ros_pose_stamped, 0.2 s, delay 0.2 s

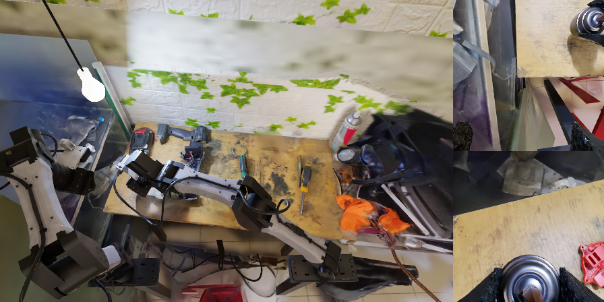R 281 306 88, 29 64 -71, 91 -42 0, 40. L 205 411 219, 23 -4 -97, -17 -99 0, 68. Camera -140 7 938, 53 -2 -84, -2 -100 1
right_pose: {position: {x: 0.2813, y: 0.3058, z: 0.0882}, orientation: {x: -0.778, y: -0.497, z: -0.322, w: 0.208}}
right_gripper: {position: 0.0395}
left_pose: {position: {x: 0.2051, y: 0.4113, z: 0.2191}, orientation: {x: 0.989, y: -0.085, z: 0.118, w: 0.009}}
left_gripper: {position: 0.0683}

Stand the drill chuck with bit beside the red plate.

right_pose: {position: {x: 0.2830, y: 0.3078, z: 0.0430}, orientation: {x: -0.782, y: -0.499, z: -0.314, w: 0.203}}
right_gripper: {position: 0.0257}
left_pose: {position: {x: 0.2051, y: 0.4113, z: 0.2191}, orientation: {x: 0.989, y: -0.085, z: 0.117, w: 0.009}}
left_gripper: {position: 0.0685}
